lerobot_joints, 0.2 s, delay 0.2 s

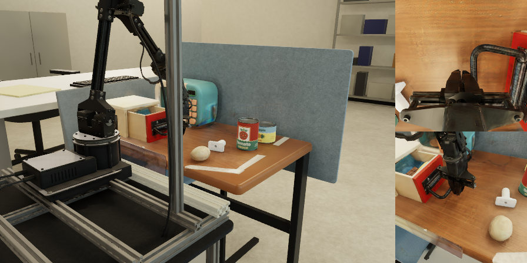R joints 7 13 33 -2 41 9, 278 24 33, 1 -1 -100, 2 100 -1, 0. Camera -376 -651 321, 71 65 -29, 68 -74 0
{"j1.pos": 6.8, "j2.pos": 12.8, "j3.pos": 32.7, "j4.pos": -1.9, "j5.pos": 40.5, "j6.pos": 8.5, "grip.pos": 0}

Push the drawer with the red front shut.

{"j1.pos": 19.9, "j2.pos": 14.7, "j3.pos": 29.2, "j4.pos": -2.8, "j5.pos": 42.9, "j6.pos": 20.8, "grip.pos": 0}
